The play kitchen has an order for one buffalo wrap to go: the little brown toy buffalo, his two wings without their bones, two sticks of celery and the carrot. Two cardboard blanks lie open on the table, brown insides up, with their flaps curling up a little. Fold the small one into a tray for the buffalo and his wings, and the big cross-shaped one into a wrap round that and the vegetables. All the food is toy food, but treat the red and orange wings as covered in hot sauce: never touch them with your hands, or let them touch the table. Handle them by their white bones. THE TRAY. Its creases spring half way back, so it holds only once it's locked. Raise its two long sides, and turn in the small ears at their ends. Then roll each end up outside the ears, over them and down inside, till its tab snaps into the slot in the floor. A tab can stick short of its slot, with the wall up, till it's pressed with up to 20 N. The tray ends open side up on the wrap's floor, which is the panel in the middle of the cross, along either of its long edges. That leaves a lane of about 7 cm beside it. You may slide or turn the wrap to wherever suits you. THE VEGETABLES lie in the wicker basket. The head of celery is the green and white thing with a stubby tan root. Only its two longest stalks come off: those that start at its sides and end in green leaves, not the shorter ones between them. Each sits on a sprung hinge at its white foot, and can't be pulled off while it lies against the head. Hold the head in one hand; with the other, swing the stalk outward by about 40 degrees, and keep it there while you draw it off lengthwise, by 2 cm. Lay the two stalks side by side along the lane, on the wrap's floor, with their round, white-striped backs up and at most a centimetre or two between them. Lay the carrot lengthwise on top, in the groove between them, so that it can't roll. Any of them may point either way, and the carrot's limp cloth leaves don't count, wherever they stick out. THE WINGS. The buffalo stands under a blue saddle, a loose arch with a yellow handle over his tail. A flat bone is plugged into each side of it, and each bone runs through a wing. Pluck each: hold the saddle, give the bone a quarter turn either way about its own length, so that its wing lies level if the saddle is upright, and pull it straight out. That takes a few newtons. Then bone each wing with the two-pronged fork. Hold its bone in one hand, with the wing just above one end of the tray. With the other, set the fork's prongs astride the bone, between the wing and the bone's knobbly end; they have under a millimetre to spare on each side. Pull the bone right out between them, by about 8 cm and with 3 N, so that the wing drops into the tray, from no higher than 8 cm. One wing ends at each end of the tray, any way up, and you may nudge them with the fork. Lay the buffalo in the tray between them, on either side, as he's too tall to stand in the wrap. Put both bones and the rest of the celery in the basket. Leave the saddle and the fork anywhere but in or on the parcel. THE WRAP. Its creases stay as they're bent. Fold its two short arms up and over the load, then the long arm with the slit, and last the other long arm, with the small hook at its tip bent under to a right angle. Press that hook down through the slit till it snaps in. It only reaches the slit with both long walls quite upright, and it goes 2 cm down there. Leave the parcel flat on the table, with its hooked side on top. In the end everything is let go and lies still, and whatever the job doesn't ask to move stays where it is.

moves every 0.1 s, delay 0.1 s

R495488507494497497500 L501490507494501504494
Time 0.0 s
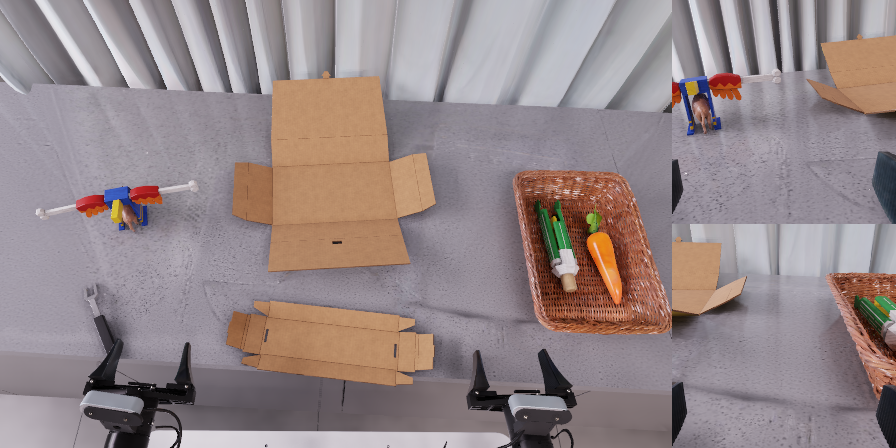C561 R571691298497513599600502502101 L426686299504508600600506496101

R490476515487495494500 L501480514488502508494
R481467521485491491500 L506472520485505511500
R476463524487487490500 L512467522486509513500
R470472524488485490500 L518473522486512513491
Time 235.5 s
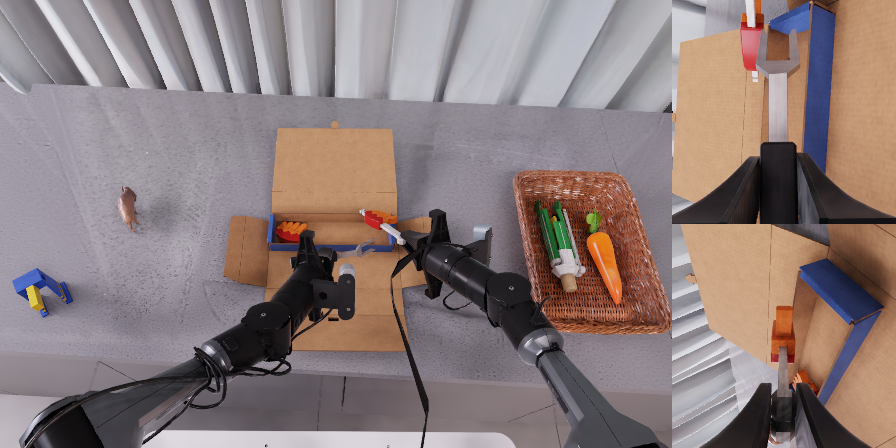C561 R531685346448549570503583445011 L497687339532554578508580441018

L497482508506498503490
L496481507506497502490
L494479507506497501490
L493477506506496500490
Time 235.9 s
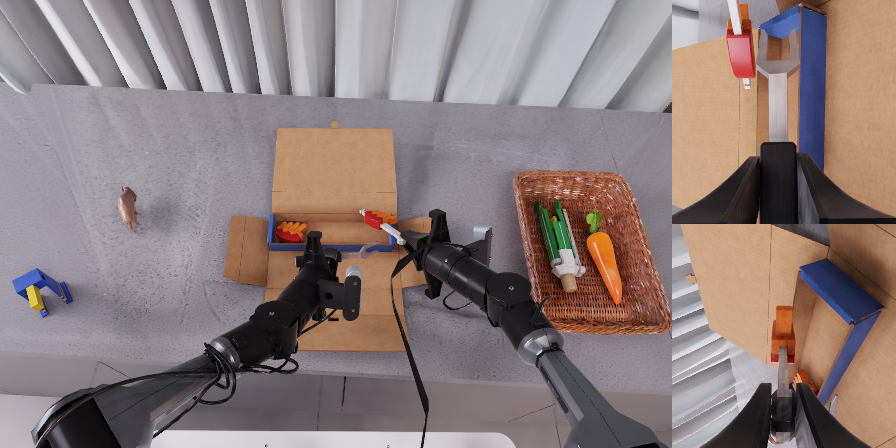C561 R531685346448549570503583445011 L499689340532555577504581441018

L492475506507496500490
L491475505507496500490
L491475505506496500490
L490475506506496500490
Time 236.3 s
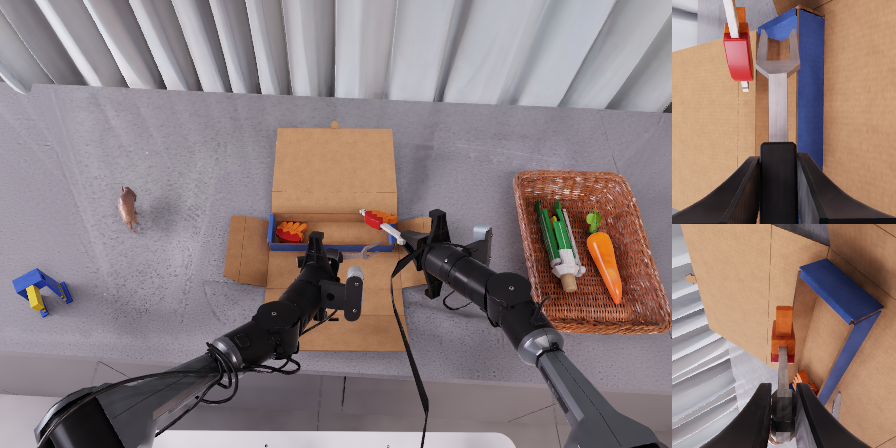C561 R531685346448549570503583445011 L500689340532555577503581441018

L490476506506496500490
L490476506506496499490
L490475506506495499490
L490476506506495499490
L489476506506495499490
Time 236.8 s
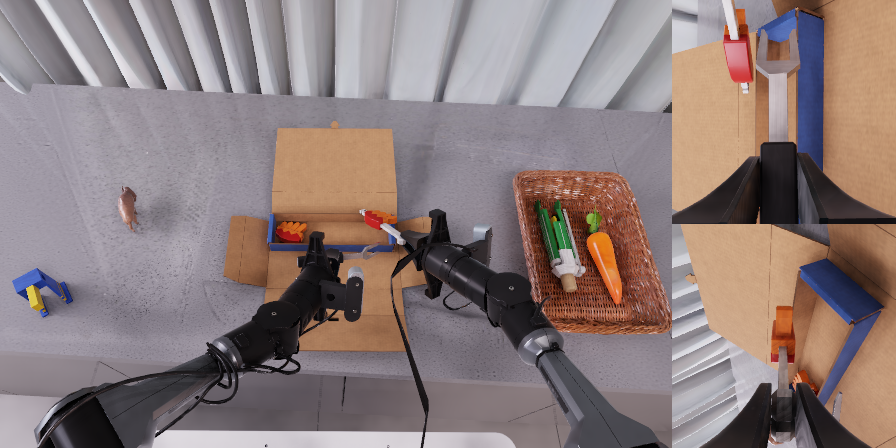C561 R531685346448549570503583445011 L500689340533555577503581441018

L489476506506496500490
L489476506506496500490
L489476506506496500490
L489476506506496500490
L489476506506495500490
L489476506506495500490
L489476506506495500490
L489476506506495500490
L489476506506495500490
L489476506506495500490
L489476506506495500490
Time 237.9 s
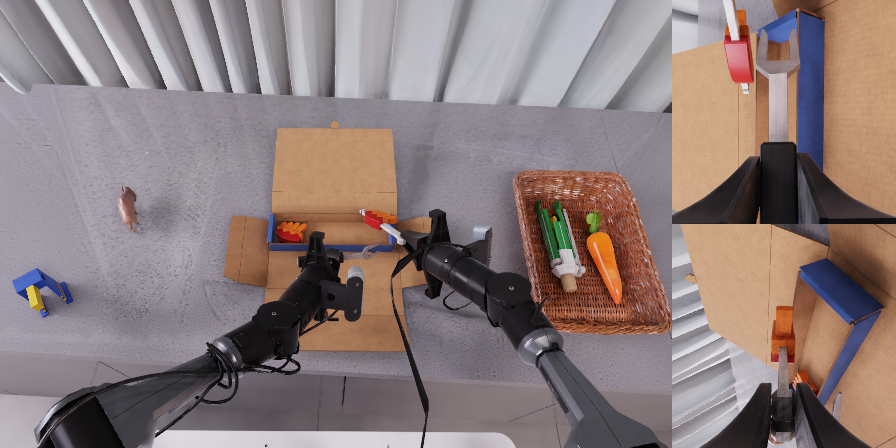C561 R531685346448549570503583445011 L500689340533555577503581441018

L490478505505496500490
L492483503504497500490
L495490502
L496494501
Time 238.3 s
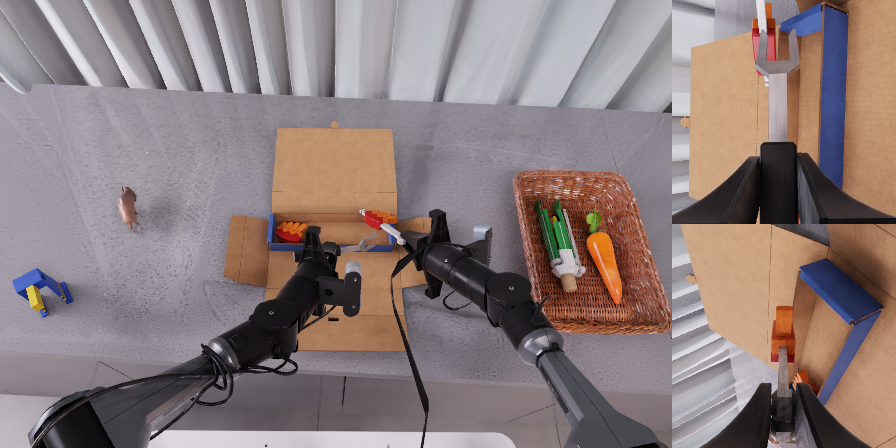C561 R531685346448549570503583445011 L498685341531552580505583444018

L497495501
L497495501
L497495501
L497495501
L497495501
L497495501
L497496501
L498497501
L499498501
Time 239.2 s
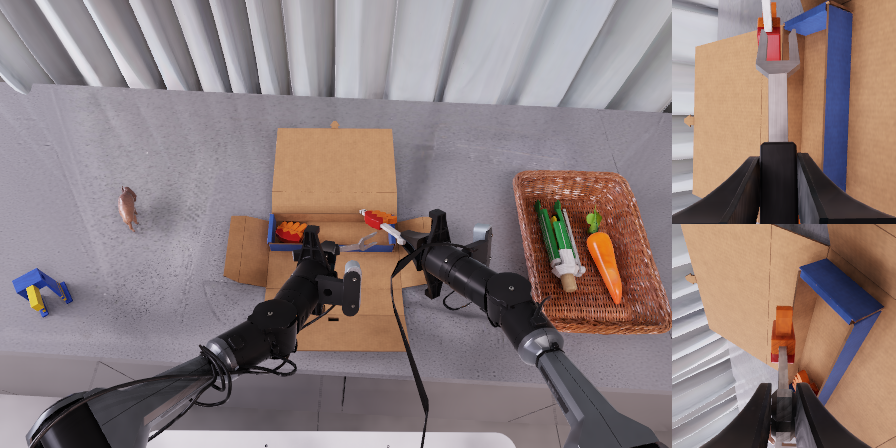C561 R531685346448549570503583445011 L498684341531551580505583445018

hold
hold
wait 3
L504499504
L509499508500500499490
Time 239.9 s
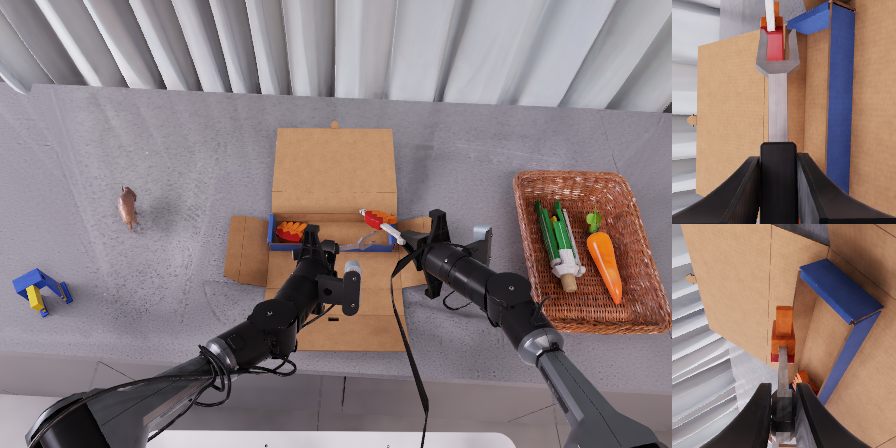C561 R531685346448549570503583445011 L498683341530551581505584446018

L508500507
L505505504
L508508504
L512509507
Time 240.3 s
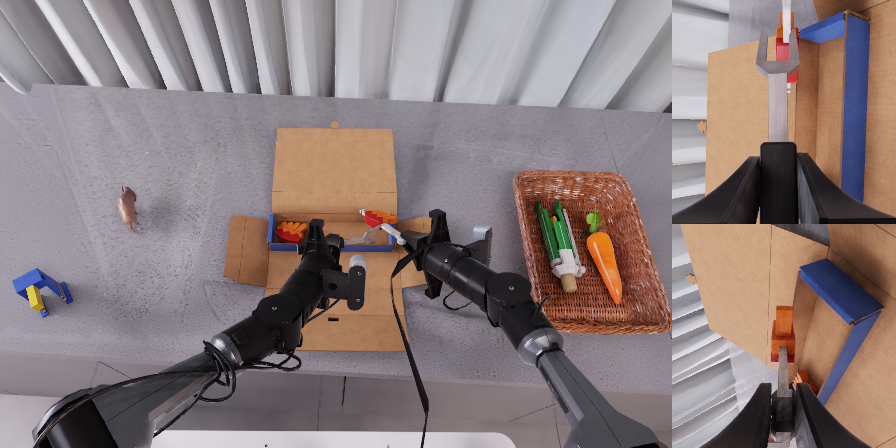C561 R531685346448549570503583445011 L500681343531549581505585447018

L514509508
L514509506
L513508504
L510507502
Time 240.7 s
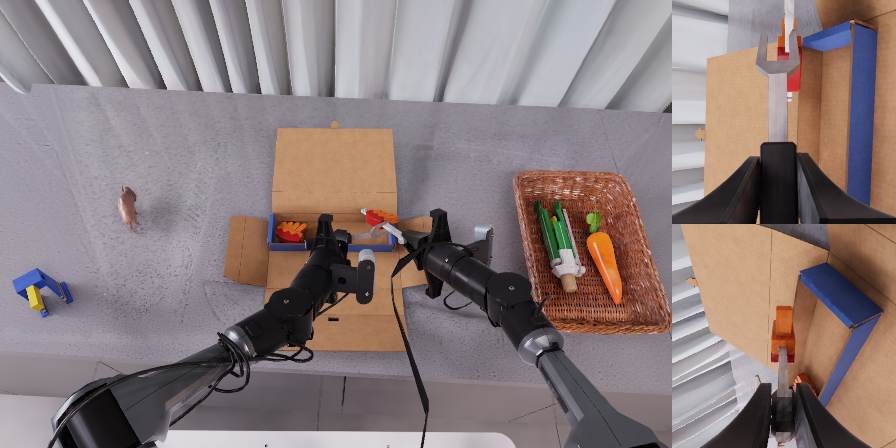C561 R531685347449549571503583445011 L504682346530549582506585447018

R497499498 L509507502
R496499497 L509507502
R495499497 L511508503
R493499496500497501490 L511508503
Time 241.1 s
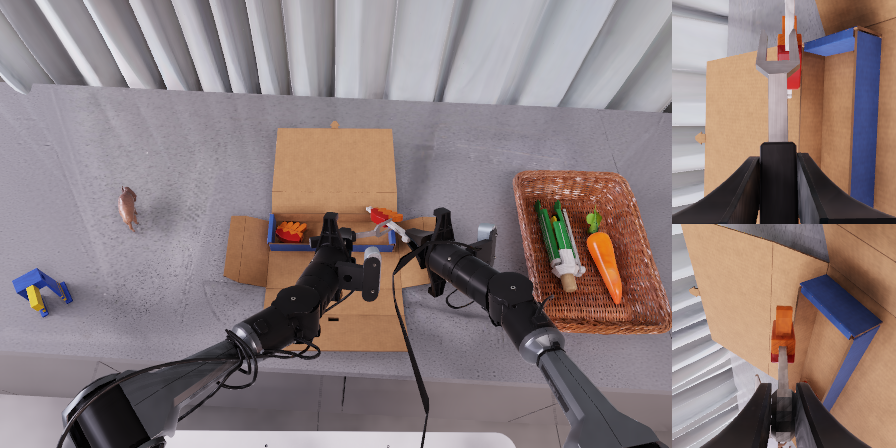C561 R533686348451549572502583445011 L505683347530549582506585447018

R491498495500496501490 L510508502499500499490
R489498494500496501490 L507507501
R488497493499495502490 L506506500
R487497492499495502490 L505506500
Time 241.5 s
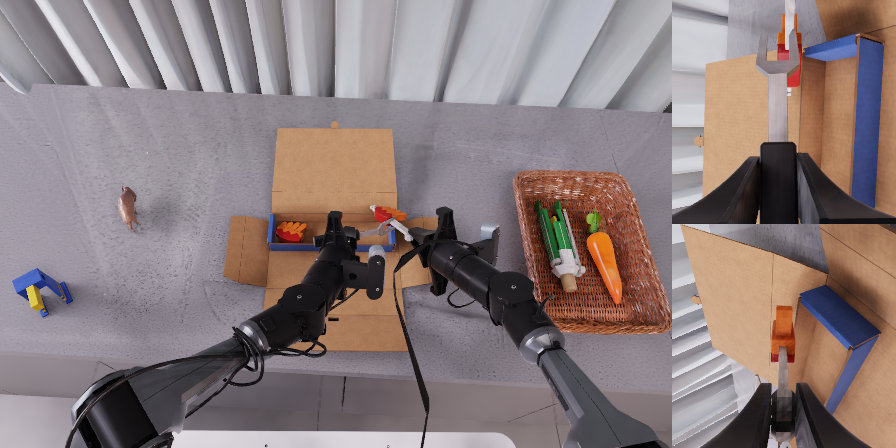C561 R534686348453549573502583445011 L507683348529549582506584447018

R487497492500495502490 L505506500
R487497492500495502490 L505506500
R487497492500494501490 L505506499
R487498492499495502490 L505506499
